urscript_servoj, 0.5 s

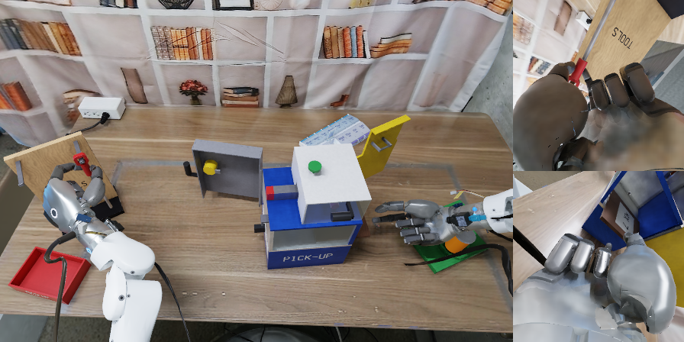R joints -25 -65 -38 -87 76 -60 24, 511 -222 116, -1 100 -9, 0 9 100, 31, tips -56 -136 238, -53 -176 237, -21 -135 138, -1 -137 134, 13 -143 127. L joints 63 4 -5 -108 31 28 40, 577 451 216, 94 1 -33, 0 100 2, 13, tips -60 154 215, -60 177 215, -33 154 123, -15 157 118, 1 164 112. Camera 107 65 789, 63 0 -78, 0 -100 0
servoj([-0.4334, -1.1415, -0.6645, -1.5116, 1.3237, -1.0465, 0.4187]) # right
rq_move(171) # right
set_thumb([-0.056, -0.136, 0.238]) # right
set_index([-0.053, -0.176, 0.237]) # right
set_middle([-0.021, -0.135, 0.138]) # right
set_ring([-0.001, -0.137, 0.134]) # right
set_little([0.013, -0.143, 0.127]) # right
servoj([1.0981, 0.0616, -0.0933, -1.8924, 0.5386, 0.4836, 0.6976]) # left
rq_move(220) # left
set_thumb([-0.060, 0.154, 0.215]) # left
set_index([-0.060, 0.177, 0.215]) # left
set_middle([-0.033, 0.154, 0.123]) # left
set_ring([-0.015, 0.157, 0.118]) # left
set_little([0.001, 0.164, 0.112]) # left

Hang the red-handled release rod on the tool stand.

rq_move(166) # right
set_index([-0.052, -0.176, 0.237]) # right
servoj([1.0871, 0.0644, -0.1005, -1.8576, 0.5297, 0.4575, 0.7046]) # left
rq_move(255) # left
